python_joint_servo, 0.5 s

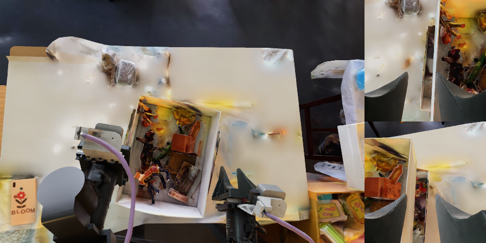R joints 53 105 122 -47 46 23, 366 76 377, 94 6 -35, 6 -100 -1, 39. L joints 25 91 114 -64 17 13, 367 352 357, 78 3 -63, 6 -100 3, 39. Camera 385 284 863, 15 -14 -98, 20 -97 17
right.servo_j([0.927, 1.836, 2.126, -0.819, 0.798, 0.404])
right.gripper.move(0.039)
left.servo_j([0.430, 1.584, 1.987, -1.115, 0.305, 0.221])
left.gripper.move(0.039)

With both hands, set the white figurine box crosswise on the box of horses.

right.servo_j([0.929, 1.820, 2.117, -0.830, 0.817, 0.392])
left.servo_j([0.424, 1.563, 1.988, -1.114, 0.338, 0.236])
